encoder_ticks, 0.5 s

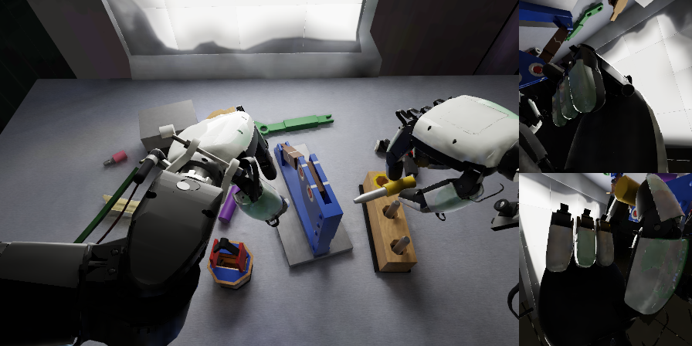R joints -46 -41 42 24 37 -74, 392 -151 131, -12 77 -62, -94 -29 -19, 15, tips 47 92 67, 47 51 70, 23 73 8, 36 71 -7, 49 71 -22. L joints 25 -66 32 -85 -69 109, 386 21 146, 17 -78 -60, 98 19 3, 28, tips 28 -100 76, 28 -44 79, 18 -73 13, 35 -70 1, 50 -70 -13. Camera 166 30 500, 57 2 -82, -2 -100 -4
1529,1578,2530,2321,2474,1204,15,47,92,67,47,51,70,23,73,8,36,71,-7,49,71,-22,2337,1297,2412,1078,1260,3285,28,28,-100,76,28,-44,79,18,-73,13,35,-70,1,50,-70,-13

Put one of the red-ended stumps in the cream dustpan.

1561,1558,2542,2365,2457,1178,0,47,92,67,47,51,70,23,73,8,36,71,-7,49,71,-22,2334,1274,2407,1072,1229,3269,26,28,-100,76,28,-44,79,18,-73,13,35,-70,1,50,-70,-13
